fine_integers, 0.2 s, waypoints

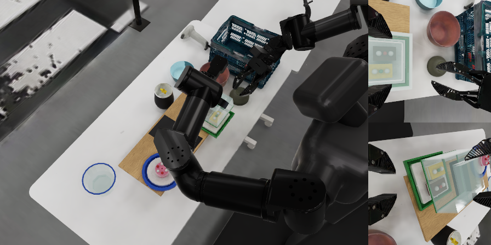R 372 -283 155, 26 66 -71, 93 -37 0, 34. L 416 -142 225, -1 -49 -87, -100 4 -1, 76. Camera 91 552 1332, 28 -42 -86, -83 -55 0
37152,-28291,15526,-21213,-14381,-8795,3428,41629,-14241,22494,18923,-19651,5072,7612

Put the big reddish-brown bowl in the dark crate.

37168,-28276,15534,-21205,-14362,-8797,3362,41703,-14145,21601,18973,-19634,5019,3520
